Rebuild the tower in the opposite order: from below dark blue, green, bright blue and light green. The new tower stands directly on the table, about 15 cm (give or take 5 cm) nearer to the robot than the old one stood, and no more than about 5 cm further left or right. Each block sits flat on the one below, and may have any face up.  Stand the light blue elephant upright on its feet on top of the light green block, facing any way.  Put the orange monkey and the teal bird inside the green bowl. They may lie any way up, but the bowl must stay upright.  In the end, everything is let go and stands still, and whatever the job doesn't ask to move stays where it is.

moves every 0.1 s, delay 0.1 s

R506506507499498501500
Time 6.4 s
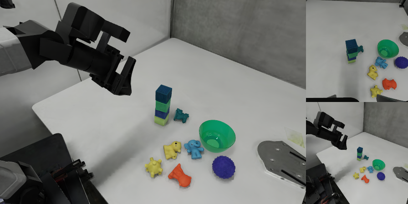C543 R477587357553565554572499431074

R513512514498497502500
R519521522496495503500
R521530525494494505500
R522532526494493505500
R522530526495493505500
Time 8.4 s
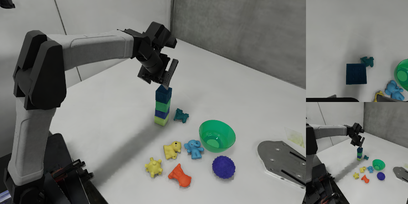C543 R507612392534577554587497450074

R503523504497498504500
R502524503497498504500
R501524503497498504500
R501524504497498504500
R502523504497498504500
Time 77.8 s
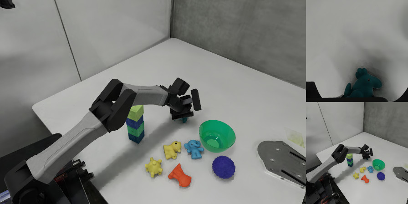C543 R533671411552577538508540408047

R499500500500500500460
R499500500500500500460
R499485500499499499490
R499470499497498497490
R499446498495496495490
R502422498495494491490
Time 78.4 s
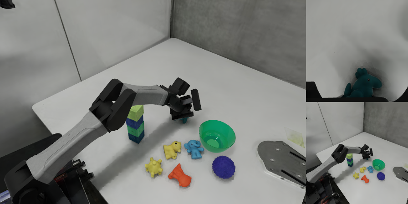C543 R533671410552577537508538408047

R507425504499495490490
R515418498499494487490
R518421488496493487490
R522433480494492488490
R530438476495492487490
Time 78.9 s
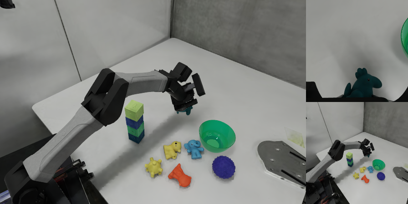C543 R534652406555577533517529406047

R527447483498495488490
R526453481499495489490
R526457480498494489490
R529459478498492489490
R532461475498492488490
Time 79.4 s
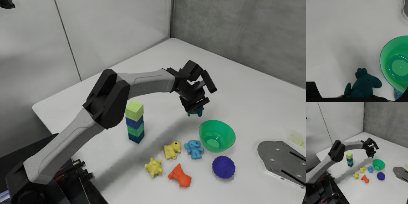C543 R543646396559575531524521405047

R535461473499492488490
R534463474499491488490
R531465476499491489490
R530466478499490489490
R530470479498490489490
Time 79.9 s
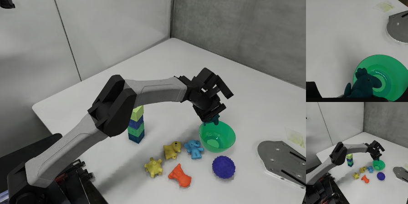C543 R558644380564571529531511405046

R531474480498490489490
R522480489499491491490
R517494491498492493490
R512506493498492496490
R511511493498492497490
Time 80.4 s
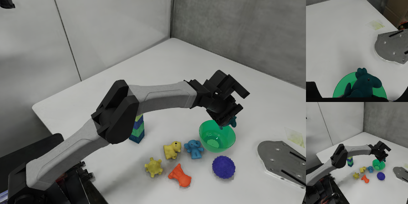C543 R569637371571563531537504407046

R508514495498493499490
R506516496498495499490
R504512500499495498490
R502510504500495498490
R498515503499496501490
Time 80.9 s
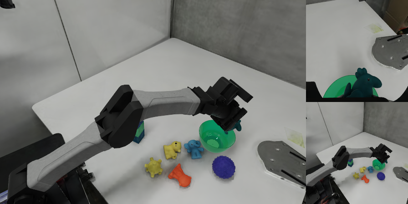C543 R574640368573561533541500409046

R496519501499496502490
R496521501499496502490
R496524500499497503490
R495521500499497503490
R496518501500497503490
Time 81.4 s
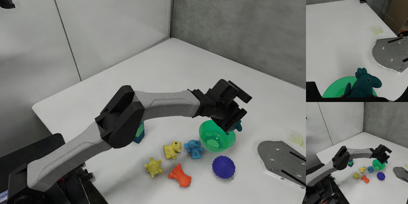C543 R574642368573559533543498410046

R495516501500497503490
R495514501500497503490
R495515501500498503490
R495514501500498503490
R496512501500498503490
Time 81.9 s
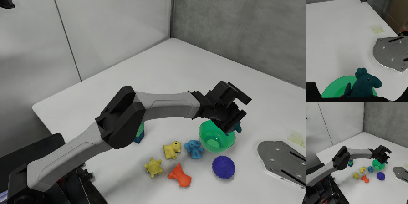C543 R574643368573560534543498410046

R497509501
R498505501
hold
R500498500
R500498500
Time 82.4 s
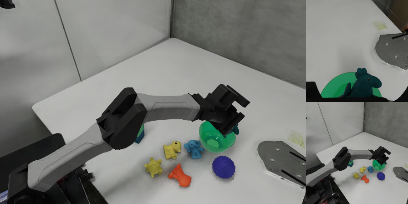C543 R573646368571561535545499411046

R500498500
R500498500
R500498500
R501497500
R501497500
R501497500
R502496500
R502496501
R500506501
R499515502
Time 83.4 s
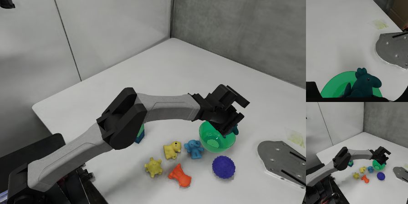C543 R573647368570562535545499411046

R497527502
R492538502
R492538502498500503490
R491538500498500503490
R493528499498501503490
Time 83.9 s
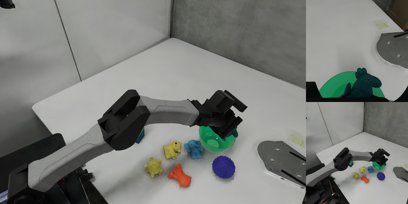C543 R574653369572559536545499411046

R494519499
R496512500
R496509501
R496509501499500501528
R496509501499500501528
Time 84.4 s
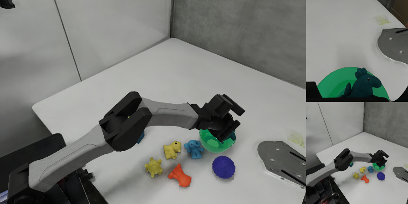C543 R573656368571560535545499411046

R496509501499500501526
R496508501499500501506
R497505501
R499502501
hold
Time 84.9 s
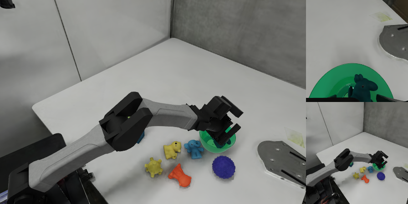C543 R572659369570562535545499411073

R501498500
R505481501502500497500
R508463503503500494500
R511440504505500491500
R514418506506500488500
R515417506506500488500
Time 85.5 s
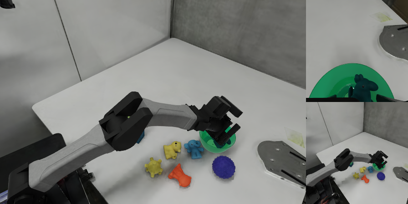C543 R572659369571561535545499411073

R514423506506500489500
R505436500505503494500
R497448495504506499500
R488456487505512504500
R482461483506516508500
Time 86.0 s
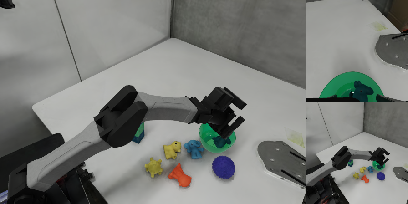C543 R573648369573559535544499410073

R479466481506519510500
R480469480507520510500
R480472480507521509500
R481473480507521510500
R481474479507522510500
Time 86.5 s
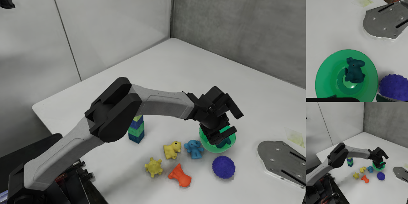C543 R561650361565573520524506403073

R483473480507522509500
R484473479507522509500
R486474478507523509500
R486475478507523509500
R486476478507523508500
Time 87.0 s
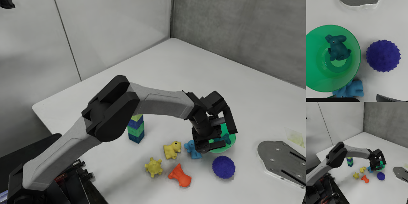C543 R548654353550587506498508400073

R485476479507523508500
R484476480506523509500
R485477481506523509500
R486479482507522509500
R485482482507522509500
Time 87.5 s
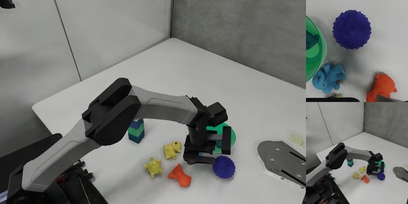C543 R536658343528596494467503406073

R482485482507522510500
R490482490507516505500
R493482494507514504500
R493482495507513503500
R492483494507513504500
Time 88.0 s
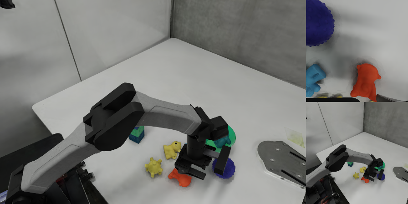C543 R528661336512599490448497415073

R494483494506511503500
R500482497506509501500
R501483499505507500500
R500485500505506500500
R500487499505506500500
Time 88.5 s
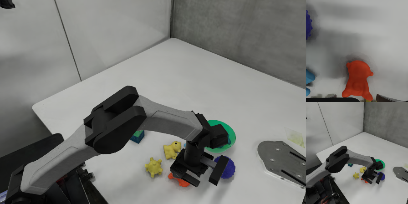C543 R524663333504599491440495420073

R500488498505506500500
R501488498504506500500
R502488499504505499500
R504487500504504499500
R504486501504503498500
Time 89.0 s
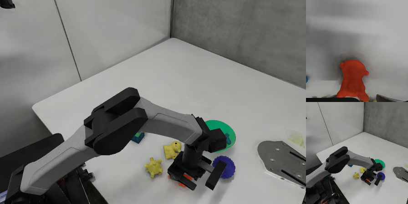C543 R522665332500600491438493422073

R507485501504503498500
R506485501504503498500
R507484502504503498500
R507484501504503498500
R508485502504502497500
R508485502503501497500
